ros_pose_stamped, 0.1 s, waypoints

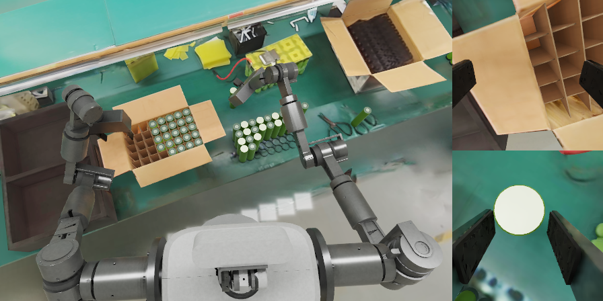R 699 -52 121, 31 34 -89, 73 -68 0, 44. L 482 411 219, 1 -4 -100, 0 -100 4, 94. Camera 38 23 1234, 34 -2 -94, -6 -100 0
right_pose: {position: {x: 0.6990, y: -0.0525, z: 0.1208}, orientation: {x: -0.890, y: -0.389, z: -0.218, w: 0.095}}
right_gripper: {position: 0.0443}
left_pose: {position: {x: 0.4821, y: 0.4109, z: 0.2193}, orientation: {x: 1.000, y: -0.002, z: 0.006, w: 0.020}}
left_gripper: {position: 0.0940}

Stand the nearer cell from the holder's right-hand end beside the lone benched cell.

right_pose: {position: {x: 0.6955, y: -0.0552, z: 0.1357}, orientation: {x: -0.889, y: -0.390, z: -0.219, w: 0.098}}
right_gripper: {position: 0.0437}
left_pose: {position: {x: 0.4822, y: 0.4112, z: 0.2193}, orientation: {x: 1.000, y: -0.001, z: 0.006, w: 0.019}}
